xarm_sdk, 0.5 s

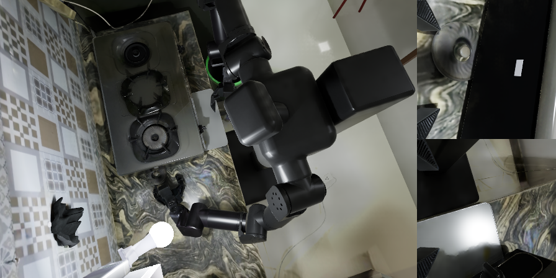R 45 -221 79, 19 58 -79, 95 -31 -1, 101. L 430 9 19, 13 -72 -68, -98 -18 1, 103. Camera 256 168 1394, -7 -21 -97, -96 30 0
right.set_servo_cartesian([45.4, -220.9, 79.4, -179.5, -37.6, 71.4])
right.set_gripper_position(834)
left.set_servo_cartesian([430.1, 9.2, 19.2, 179.2, -47.1, -78.9])
left.set_gripper_position(849)

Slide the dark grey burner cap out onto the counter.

right.set_servo_cartesian([45.5, -215.7, 80.2, -179.3, -38.0, 70.8])
right.set_gripper_position(828)
left.set_servo_cartesian([447.5, 0.9, 24.1, 180.2, -47.9, -80.0])
left.set_gripper_position(850)
